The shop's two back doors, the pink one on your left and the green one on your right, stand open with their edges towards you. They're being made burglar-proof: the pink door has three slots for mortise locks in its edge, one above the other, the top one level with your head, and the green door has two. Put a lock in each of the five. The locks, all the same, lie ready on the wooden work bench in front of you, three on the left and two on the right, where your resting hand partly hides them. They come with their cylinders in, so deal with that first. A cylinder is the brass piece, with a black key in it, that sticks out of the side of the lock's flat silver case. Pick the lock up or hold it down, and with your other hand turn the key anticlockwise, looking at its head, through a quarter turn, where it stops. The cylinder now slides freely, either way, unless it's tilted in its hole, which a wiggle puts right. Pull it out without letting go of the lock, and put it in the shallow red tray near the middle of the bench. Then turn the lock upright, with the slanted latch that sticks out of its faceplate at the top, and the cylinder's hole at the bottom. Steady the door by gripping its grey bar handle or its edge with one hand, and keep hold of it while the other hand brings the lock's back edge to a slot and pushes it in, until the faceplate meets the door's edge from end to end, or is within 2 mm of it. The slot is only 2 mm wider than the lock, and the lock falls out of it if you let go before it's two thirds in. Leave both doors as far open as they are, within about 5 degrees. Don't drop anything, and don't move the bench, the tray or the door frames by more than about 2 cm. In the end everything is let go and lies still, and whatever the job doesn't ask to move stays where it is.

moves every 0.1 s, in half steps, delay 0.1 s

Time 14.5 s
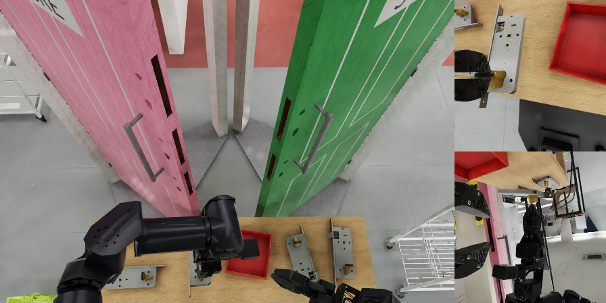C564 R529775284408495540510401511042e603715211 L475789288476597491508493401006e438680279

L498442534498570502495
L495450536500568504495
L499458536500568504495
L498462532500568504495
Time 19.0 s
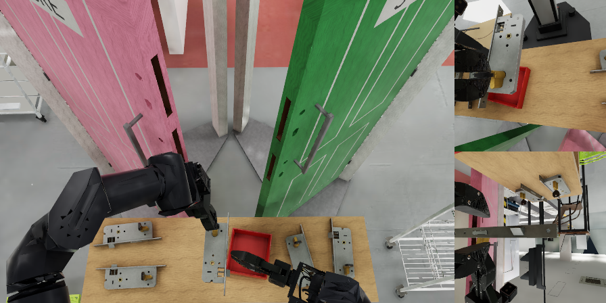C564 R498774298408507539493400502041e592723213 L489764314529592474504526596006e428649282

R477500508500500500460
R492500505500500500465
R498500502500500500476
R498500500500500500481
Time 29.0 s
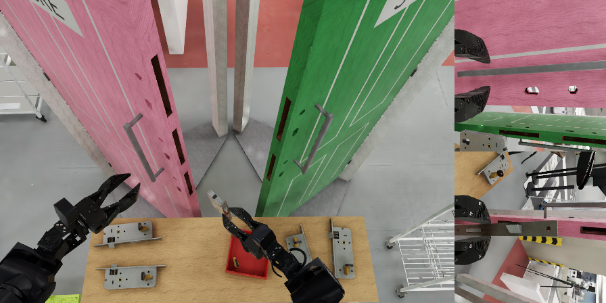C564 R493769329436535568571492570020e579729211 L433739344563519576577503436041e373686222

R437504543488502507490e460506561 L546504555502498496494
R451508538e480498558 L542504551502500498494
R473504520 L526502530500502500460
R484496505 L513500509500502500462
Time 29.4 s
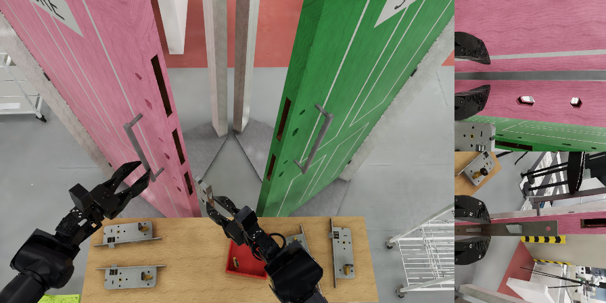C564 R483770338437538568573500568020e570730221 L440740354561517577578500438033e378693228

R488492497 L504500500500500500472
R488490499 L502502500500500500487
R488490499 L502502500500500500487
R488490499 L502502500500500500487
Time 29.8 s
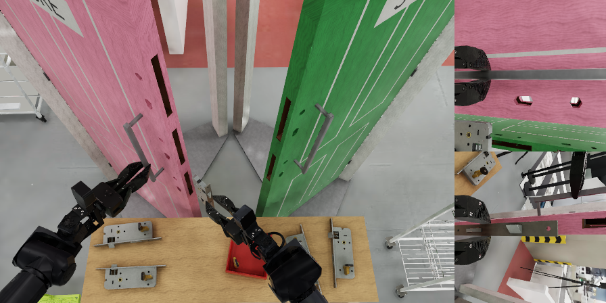C564 R482771338437538568573500568020e570730222 L441739355562517577578500437014e379694229

R492492499
R496494498
R496496500
hold
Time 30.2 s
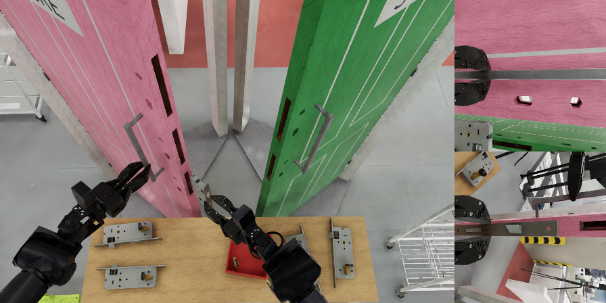C564 R481770338436537567573500569020e569730222 L441739355562517577578500437014e379694229

hold
hold
hold
R494502506502502500490
R487502511504502502490
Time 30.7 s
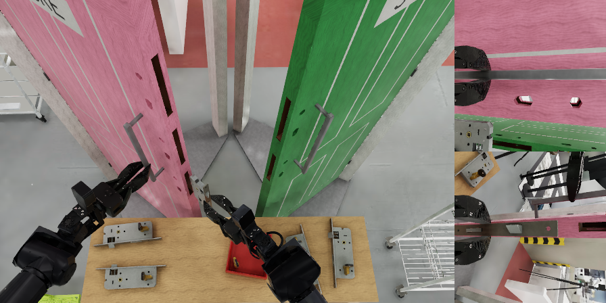C564 R481769338436537568573500569020e569730222 L441739355562517577578500437014e379694229

R483500513
R485502515502500504490e506494528
R489500513e514492529
R493504509
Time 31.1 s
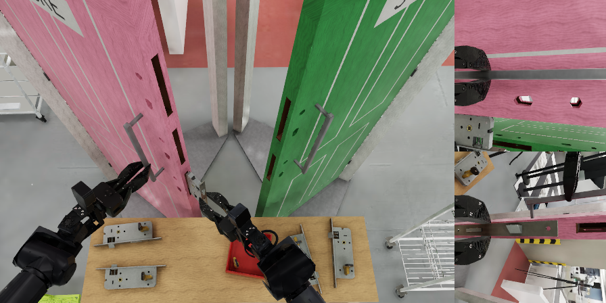C564 R478769341435533569573501568020e568730225 L441739355562517577578500437014e379694229

R494504504
R496502504502500502490
R498500502e513494511
R498504498e517494513
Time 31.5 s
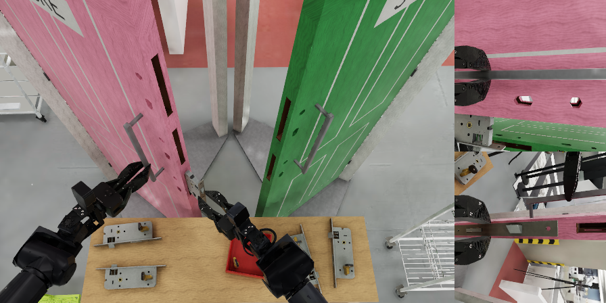C564 R476770342435532569573500568020e568730227 L441739355562517577578500437014e379694229

R498502498502500500490
R496502498
R498504498
R498504496502500502490
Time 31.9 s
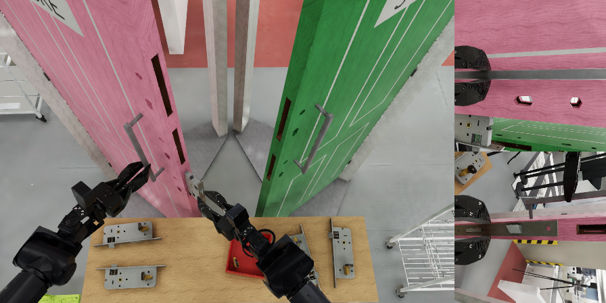C564 R476770341435531569573500568020e570729229 L441739355562517577578500437014e379694229

R498504500502496502490e515492515
R500506502502492502490e520490525
R502506506502488502490
R503506508502486504490
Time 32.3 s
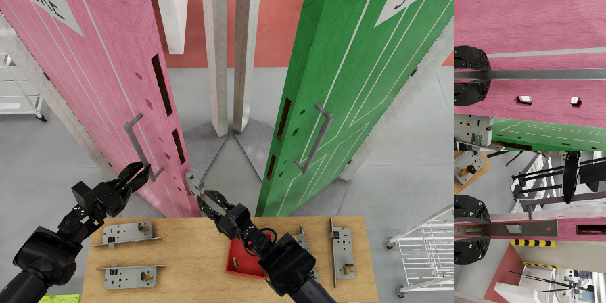C564 R476770342432529568571500571020e572728232 L441739355562517577578500437014e379694229

R502504506502490502490
R502504502
hold
hold
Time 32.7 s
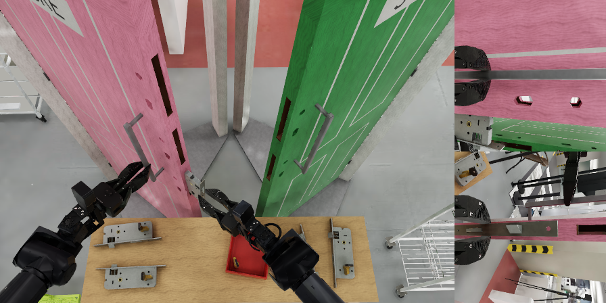C564 R476770343428527564567500575020e572727234 L441739355562517577578500437014e379694229

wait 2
R500514504502496504490
R501526508504490506490
R499542508504492506490
R499546508504496506490
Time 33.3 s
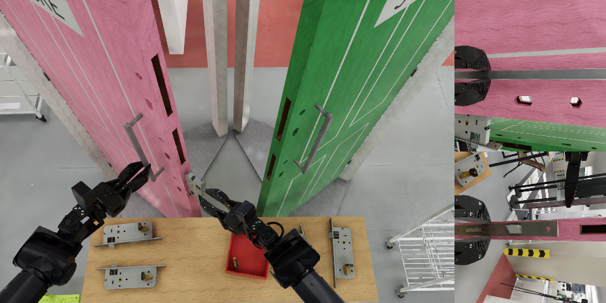C564 R476773344425523562563500578020e570727236 L441739355562517577578500437014e379694229

R493530509498500498490
R489514511491502491490
R477492518493500490490e510486529
R477494520493500490490e507484536
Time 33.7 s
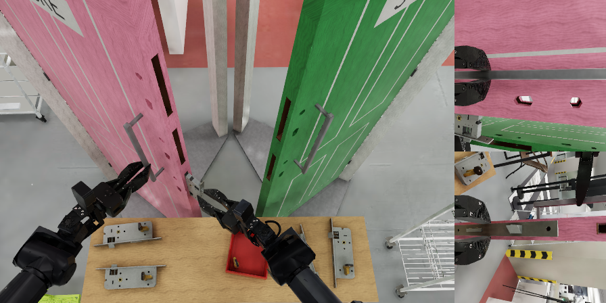C564 R474778346425526561563500578020e566726239 L441739355562517577578500437014e379694229

R479494518495498490490
R481498513496500494490
R485500511
R487502509
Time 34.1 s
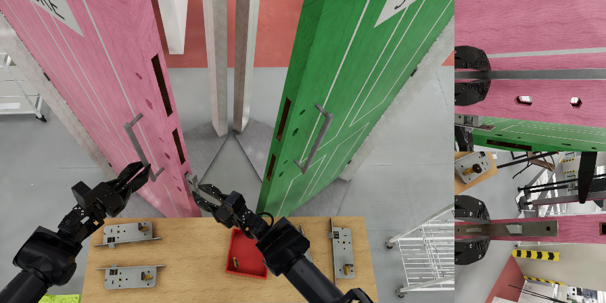C564 R470777349426531559562500578020e566724245 L441739355562517577578500437014e379694229

R489502511
R491502509498500498490e499488520
R492504507e502488522
R492504507
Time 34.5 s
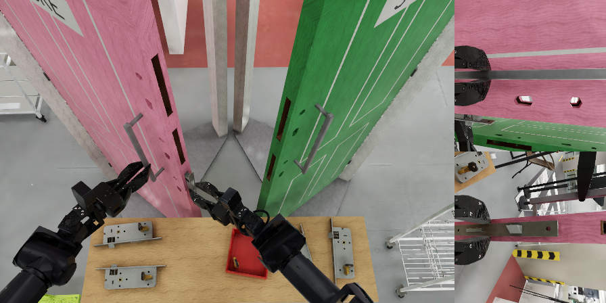C564 R468777351426532559563500578020e564723247 L441739355562517577578500437014e379694229

R496504504
R498504502
R500504500
R500504500
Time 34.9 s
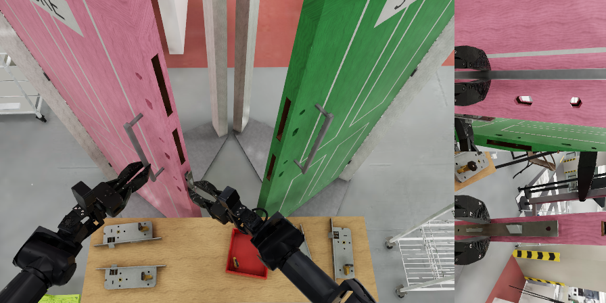C564 R467777352426532559562500578020e564722249 L441739355562517577578500437014e379694229

R502504500
R502504500
R502504500
R502504500
R502504500
R500504498
R500504498
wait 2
R502502500500500498514
R502502500500500498508
R500502498500500500506
R502502500
hold
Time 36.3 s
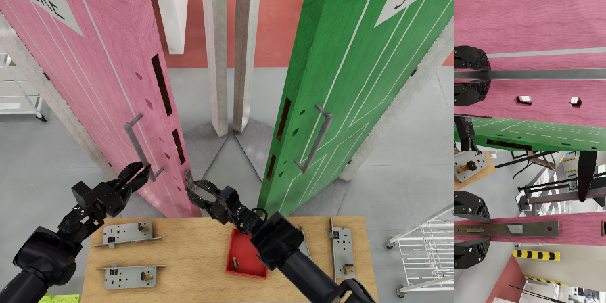C564 R467777352426532559563500578027e564722249 L441739355562517577578500437014e379694229

hold
hold
R507494491
R515488487498500498500
R521484486
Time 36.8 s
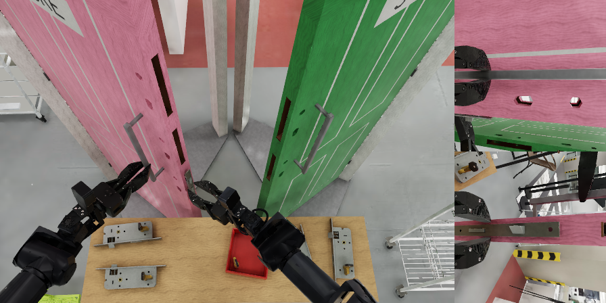C564 R468777350426533559562500578027e565722248 L441739355562517577578500437014e379694229

R517478487
R512486493500500500481
R504494498500500500481e512496503
R500494502500500500485
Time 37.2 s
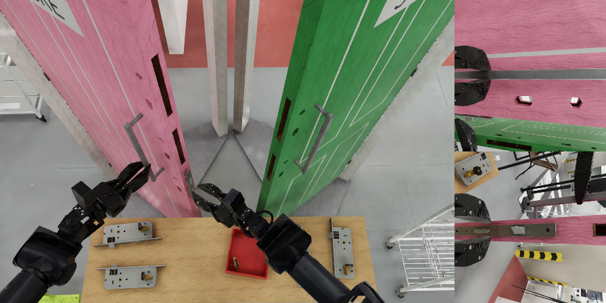C564 R471775348427534558562500578018e570722246 L441739355562517577578500437014e379694229

R500496504500500500495
R500496504
R500496502
hold
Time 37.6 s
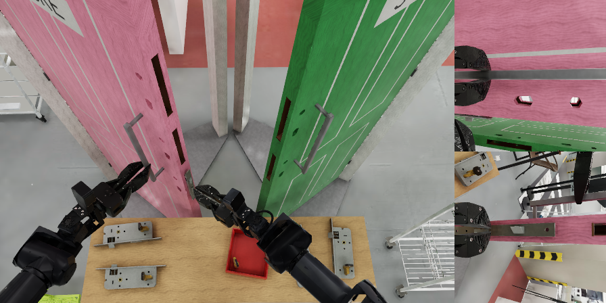C564 R471775348426534558562500578006e571722247 L441739355562517577578500437014e379694229

hold
R497502508
R491504513
R491502509
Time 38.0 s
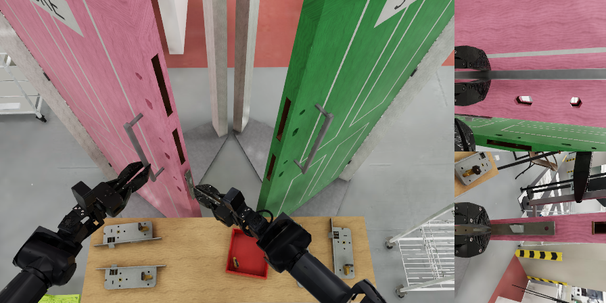C564 R471775349427534559563500578006e570722247 L441739355562517577578500437014e379694229

R492502507
R490504507
R488504507
R488498505
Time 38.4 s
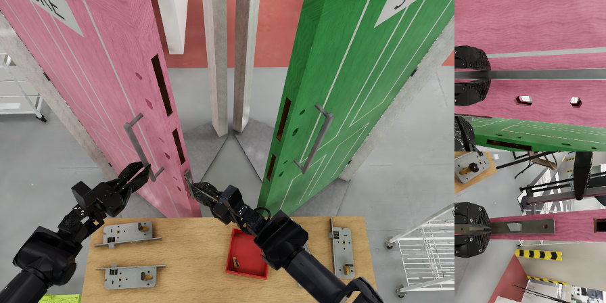C564 R469775351427534559563500578006e568721249 L441739355562517577578500437014e379694229

R488492503
R490492501e505492512
R494494498e505492510
R496496498
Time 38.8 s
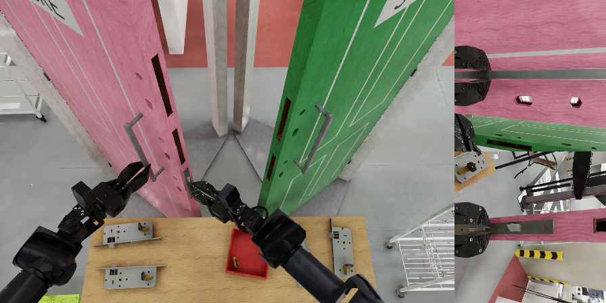C564 R468775351427535559563501578006e567721250 L441739355562517577578500437014e379694229

R496496500
R496496500
R496496500
R498496500
R498496500
R498498500
R496498500
R498498500
R498496500
R498498500
R498498500 L500500500500500500529
R498498500 L500500500500500500529
L500498500500500500525
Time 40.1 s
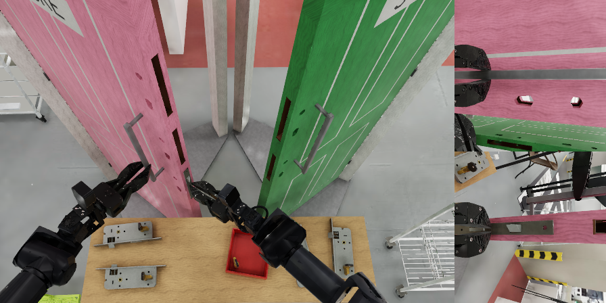C564 R468775351427535559563500578006e567720251 L441740355562517577578500437023e379694229

L498496502500500500512
L498496502
L498496502
L498496502
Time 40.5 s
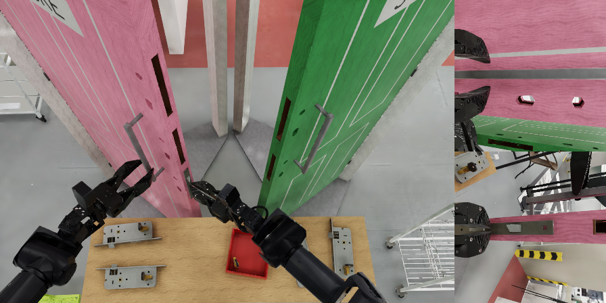C564 R468775351427535559563500578006e568720251 L441740355562517577578500437041e378693229

L500496500
hold
R517490485500500500513 L483494481
R534480469500500500513 L467490460
R560486445509500491529 L451504439503510510500
R571490429519502483523 L449516428505522520500
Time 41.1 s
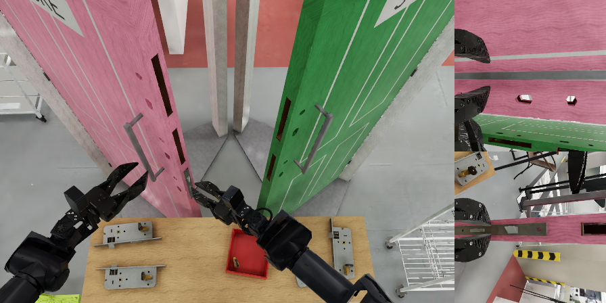C564 R472771348427533559563498578018e574720248 L437738350563517576577501436042e376690226

R554506422530500472520 L456538447508532533500
R530518422537498463511 L472552468509538541500
R519526428541500461505 L485550487511540543500
R519530432541500461500 L490546495513542543500
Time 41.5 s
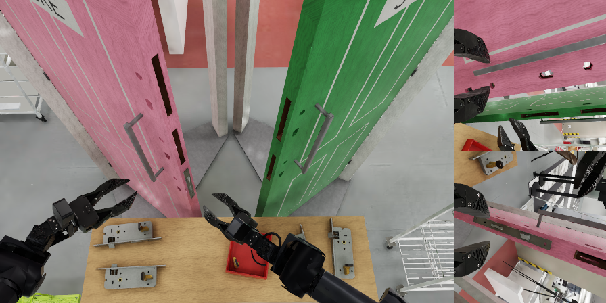C564 R482770336435532569560465572040e588719239 L431746339575530560556522420042e375688226

R517534435541500461500 L492548497513542541500
R519534436541500459500 L492548497513542541500
R519534436541500459500 L492548495513542541500
R522532438541502459500 L490546497513542541500
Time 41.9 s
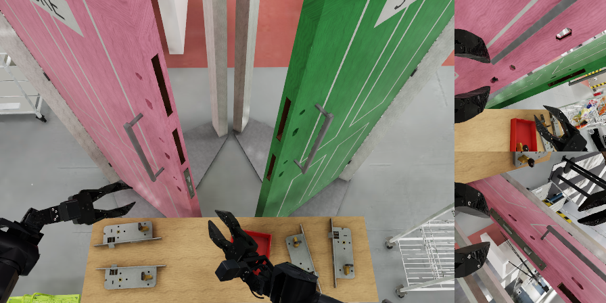C564 R486774325444524579545429554041e590720234 L429756336578549538517541411042e381692236

R521534436541502459500 L492546497513542541500
R515532435541500461500 L492546499513542541500
R520536438541500459500 L492546497513542541500
R522536440543502459500 L492546497513542541500
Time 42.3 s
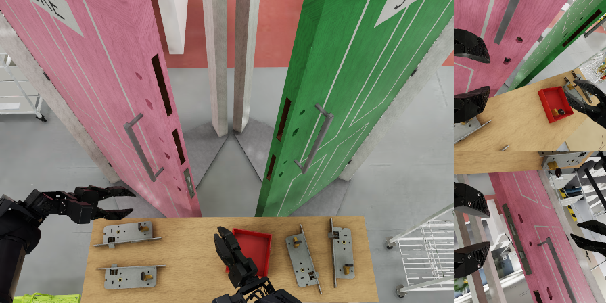C564 R489777315451512586522406526041e587723229 L427767334569569520475549416042e390692250

R522534438543502459500e465524460 L492546497513542541500
R521536436541502457500e461524459 L494544496511544543500
R528538438541504457500 L494544494511544543500
R524534440543502459500 L493544492513544541500
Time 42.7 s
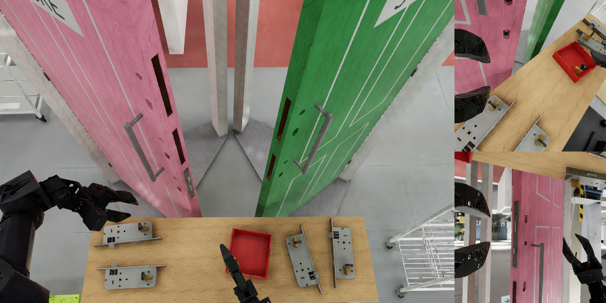C564 R492781304453496588494400493041e579727223 L424777332549587508437541434042e398689261

R524534442541502459500 L493548488513546541500
R524534444541502459500 L491548487511546543500
R522530448537502463500 L493548488511546543500e500512494
R523530454532502466500 L495548488511546541500e501518492
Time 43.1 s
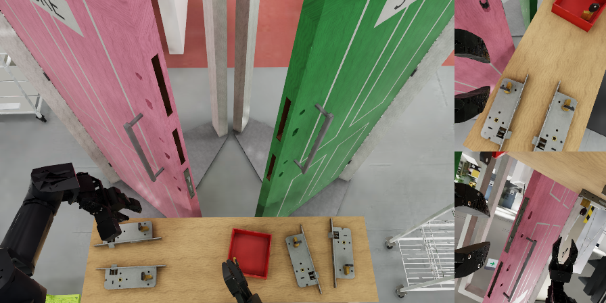C564 R495785293452481585469412463041e568731217 L422787330522598504410522462042e398687262

R518520475518502479500 L501566488511540535500
R513514489505502490500 L503580488510536531500
R508506497 L505580486503522518500
R506504498 L507570489498508504500
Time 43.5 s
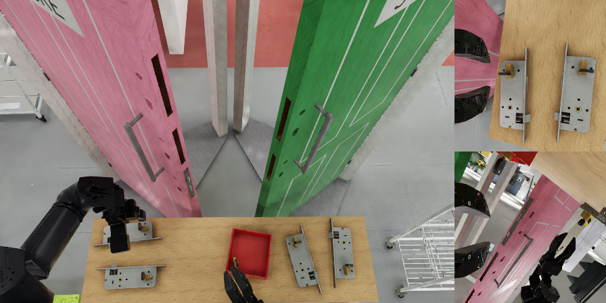C564 R497787289450477583459421454041e560732214 L420800329499600510401501488042e400691261

R506504498 L500538496
R506504498 L498514494
R506502498
R504502498
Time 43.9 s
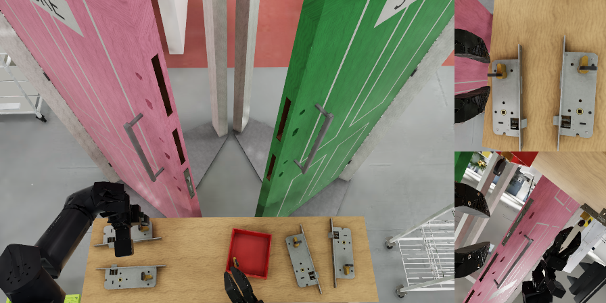C564 R497788289450478584458422454041e560732214 L421806328499600509401500489042e404694263

hold
hold
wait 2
L500520500500500500493
L500538500500500500493
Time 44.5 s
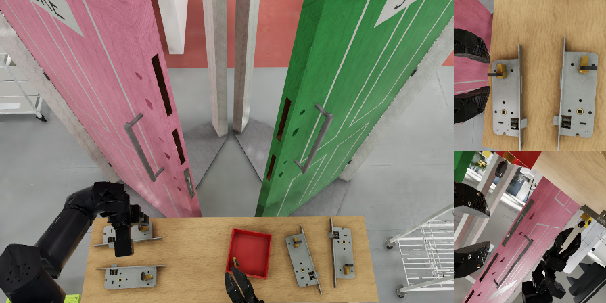C564 R498788289450478584458422454041e560732214 L421807328499600509401500489041e405694263

L500546496500500500487
L498544496500500500490
L498526496500500502465
L500510496500500502469
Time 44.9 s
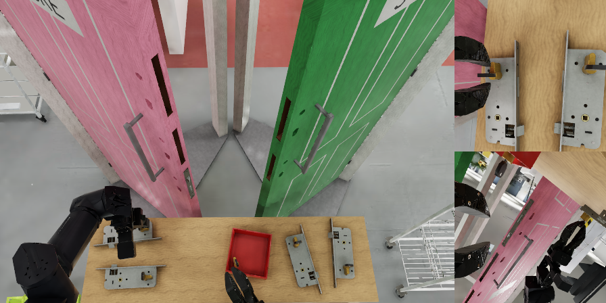C564 R498788289450478584458422454041e560732214 L421815328499600510401500489026e410696264

L502500498500500500479
L498500500500500500495
L498500500500500500495
L498500500500500500495
L500476500
L502452500
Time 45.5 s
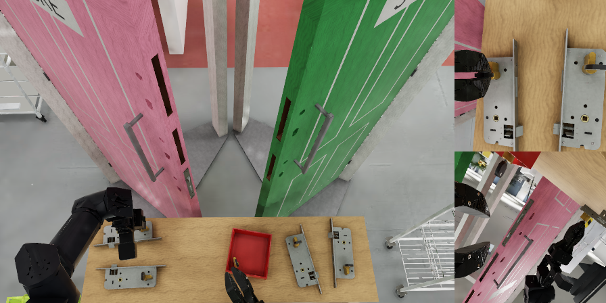C564 R498788289450478584458422454041e560732214 L421815328498600509401499489006e409696263

L508418499504498494495
L514396503509498489495
L530384502515496485495
L540382499519492485495
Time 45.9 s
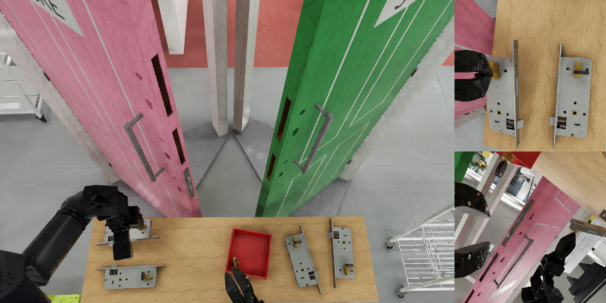C564 R498788289450478584458422454041e560732214 L423799326502599512401503488006e396692257

L560390492519490481495
L571398489516488479495
L589414483516486477495
L599422485516484475495
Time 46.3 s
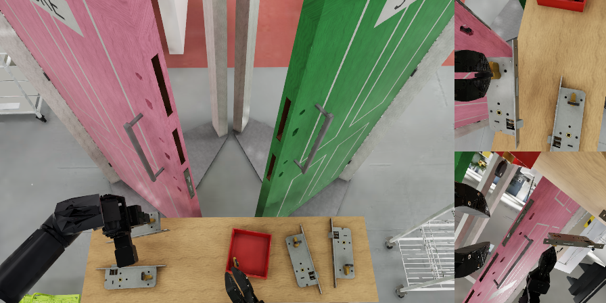C564 R498788289450478584458422454041e560732214 L435779324513596525404518480006e384689245

L611440480514484477495
L615452480514484477495
R491496515 L623466479511486479495
R482492531 L625474479509488481495e532556494
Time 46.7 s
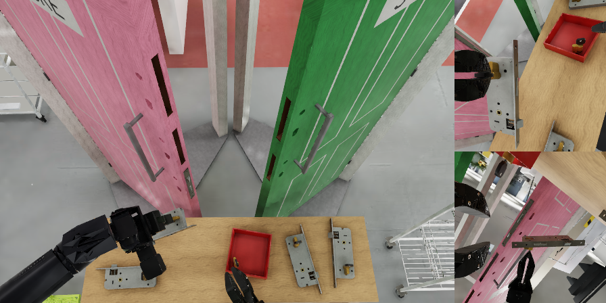C564 R498788289450478584458422454041e559732215 L456768321523590536411534470006e382692239

R469484548 L629478483507490481495e548566502
R464482555 L629482483505490484495
R467482549 L606488490503492490495
R475486540 L588490492501496492495
